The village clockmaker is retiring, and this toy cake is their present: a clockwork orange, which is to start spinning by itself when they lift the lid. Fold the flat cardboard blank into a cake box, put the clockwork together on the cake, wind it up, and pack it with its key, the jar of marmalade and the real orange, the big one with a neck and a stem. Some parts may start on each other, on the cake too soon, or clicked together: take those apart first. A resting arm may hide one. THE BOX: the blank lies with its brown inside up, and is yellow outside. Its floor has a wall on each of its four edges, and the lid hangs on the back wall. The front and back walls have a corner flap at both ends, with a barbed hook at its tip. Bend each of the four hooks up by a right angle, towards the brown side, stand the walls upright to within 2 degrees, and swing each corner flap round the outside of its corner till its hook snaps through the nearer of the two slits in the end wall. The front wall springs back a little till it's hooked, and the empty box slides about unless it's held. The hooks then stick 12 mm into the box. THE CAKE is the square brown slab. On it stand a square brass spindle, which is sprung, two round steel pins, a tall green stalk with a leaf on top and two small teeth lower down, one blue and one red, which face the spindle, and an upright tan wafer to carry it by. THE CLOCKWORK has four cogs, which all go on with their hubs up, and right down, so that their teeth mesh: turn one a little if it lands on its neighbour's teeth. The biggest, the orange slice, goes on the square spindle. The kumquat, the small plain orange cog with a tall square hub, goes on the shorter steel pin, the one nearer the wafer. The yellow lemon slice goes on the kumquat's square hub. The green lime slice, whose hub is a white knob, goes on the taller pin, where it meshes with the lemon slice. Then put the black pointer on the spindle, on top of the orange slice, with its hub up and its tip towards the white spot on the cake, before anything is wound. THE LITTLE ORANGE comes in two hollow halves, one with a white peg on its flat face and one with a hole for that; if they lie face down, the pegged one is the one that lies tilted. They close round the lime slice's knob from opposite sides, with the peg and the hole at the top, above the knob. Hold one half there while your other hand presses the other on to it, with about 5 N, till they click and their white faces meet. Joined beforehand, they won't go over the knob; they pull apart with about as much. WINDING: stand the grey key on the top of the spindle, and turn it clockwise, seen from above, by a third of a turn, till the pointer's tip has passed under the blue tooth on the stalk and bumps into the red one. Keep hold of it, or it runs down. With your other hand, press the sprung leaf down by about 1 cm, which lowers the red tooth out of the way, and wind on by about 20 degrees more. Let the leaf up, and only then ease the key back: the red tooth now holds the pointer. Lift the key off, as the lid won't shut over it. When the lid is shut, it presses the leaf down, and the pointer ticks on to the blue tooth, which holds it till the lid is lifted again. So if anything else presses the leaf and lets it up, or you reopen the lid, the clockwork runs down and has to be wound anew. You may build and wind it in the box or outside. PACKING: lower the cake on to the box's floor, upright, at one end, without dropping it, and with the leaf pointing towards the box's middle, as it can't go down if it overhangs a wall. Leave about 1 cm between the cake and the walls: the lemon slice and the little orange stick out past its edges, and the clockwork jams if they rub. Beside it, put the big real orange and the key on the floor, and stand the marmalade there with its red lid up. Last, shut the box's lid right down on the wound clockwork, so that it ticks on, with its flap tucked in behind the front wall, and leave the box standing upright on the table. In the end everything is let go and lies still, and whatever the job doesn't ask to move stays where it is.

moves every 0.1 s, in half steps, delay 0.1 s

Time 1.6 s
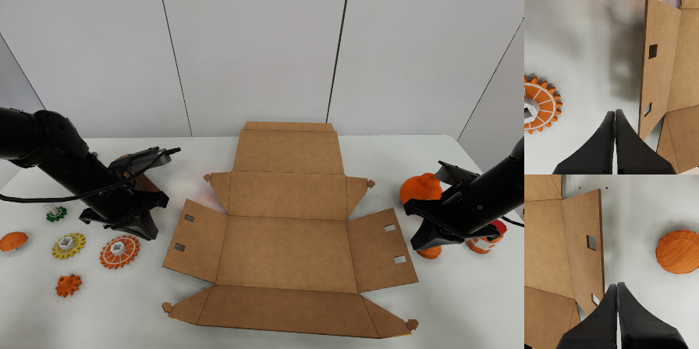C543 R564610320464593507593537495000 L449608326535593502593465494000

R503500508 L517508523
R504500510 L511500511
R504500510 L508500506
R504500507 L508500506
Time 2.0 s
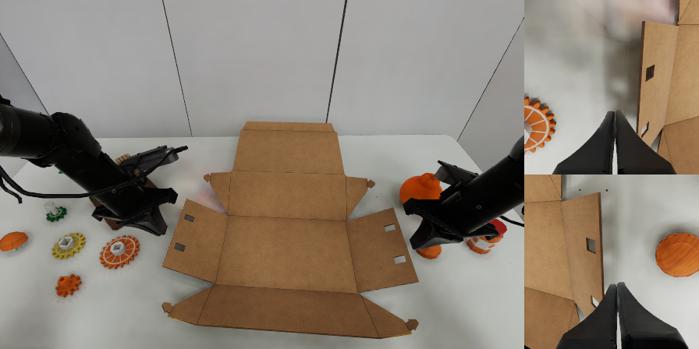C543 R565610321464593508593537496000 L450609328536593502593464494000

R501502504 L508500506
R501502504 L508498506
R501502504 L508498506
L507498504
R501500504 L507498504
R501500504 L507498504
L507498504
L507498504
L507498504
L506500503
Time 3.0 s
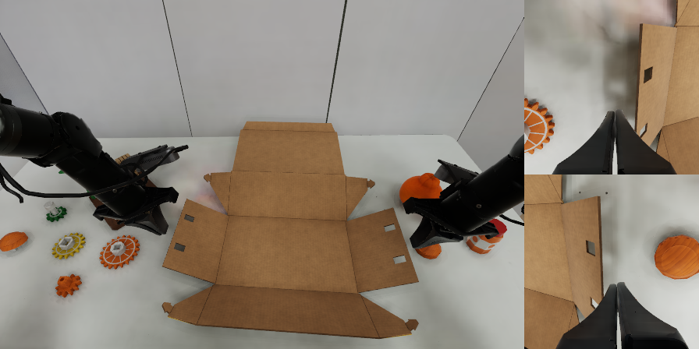C543 R565610321464593508593537496000 L451609329537593503593463494000

hold
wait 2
R493512501 L511512500
R484524504 L521524499501500499500
R477520500 L527520496
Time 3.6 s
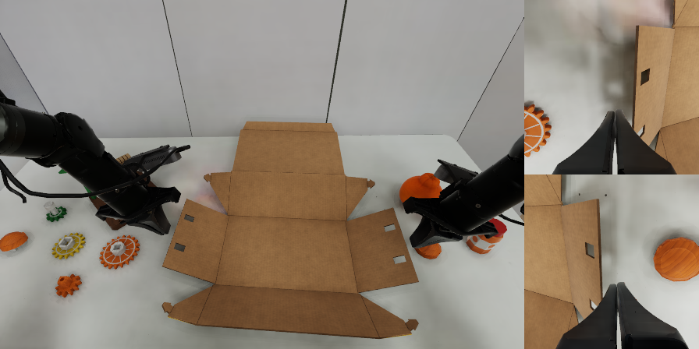C543 R565611322464593509593537496000 L452610329537593503593463494000

R470512493497498503500 L527512493500500497500
R462492485494498503500 L531492489497500500500
R453480482492498500500 L537478486494498503500
R453470485492500494500 L538468490496498507500
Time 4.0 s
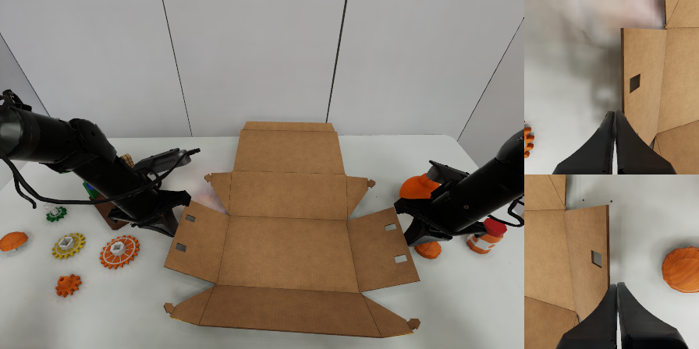C543 R562612323465593510593536496000 L456611329537593504593463494000

R452464489493500493500 L542460491497500508500
R450462490493500493500 L547460490497500508500
R449464489493500493500 L547462490497500508500
R446466489494498492500 L549466490497498508500
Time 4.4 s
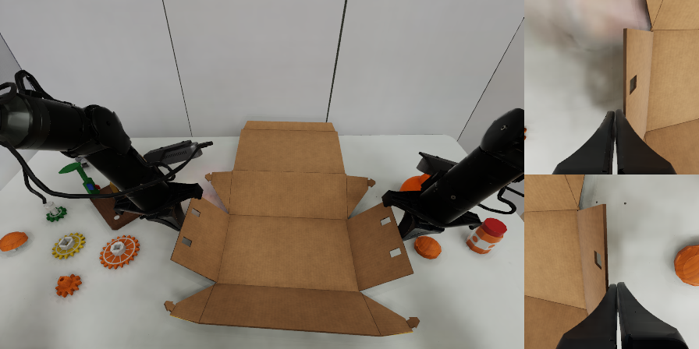C543 R557607324471595509595530495000 L461606330531595504595469493000

R446468492493500490500 L549468490497498508500
R446472492494500492500 L551470491499498510500
R446474492494500492500 L549474490499498510500
R445478493496500490500 L549480490499498510500
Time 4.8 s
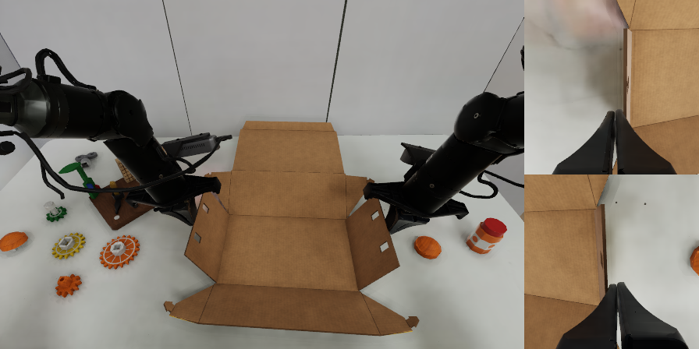C543 R551603324477597507597524495000 L468602329525597503597475493000

R445478496496500490500 L551484491499498510500
R445482496497502492500 L552486493497498508500
R445486496497502492500 L554488494497498508500
R455492494497502494500 L545492494500498506500
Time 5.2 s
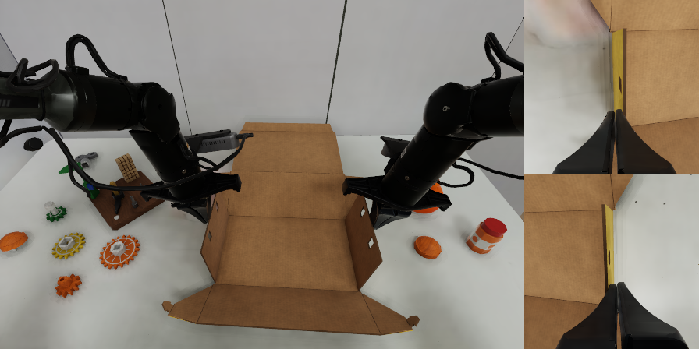C543 R543601325483598506598518495000 L475600329519598502598481494000

R462494496 L537494494
R475496494 L524496496
R479496496 L520496497
R504500490497500497500 L493500496499500501500
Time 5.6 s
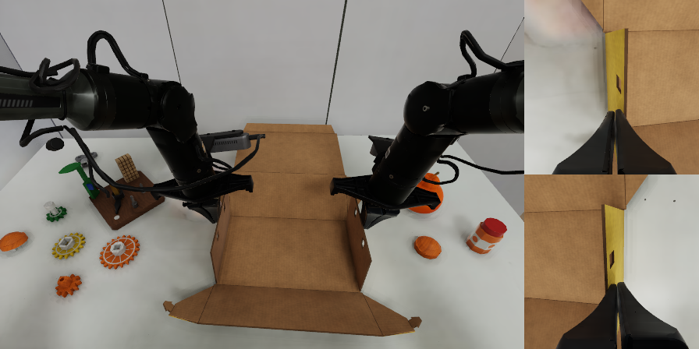C543 R541601325485599506599516494000 L477600328517599502598483494000

R525502486494498494500 L466504494496500507500
R523478486497498494514 L434502530494488497540
R516452487501500496508 L403500564494472489540
R484430487513500496535 L386496592496464479540
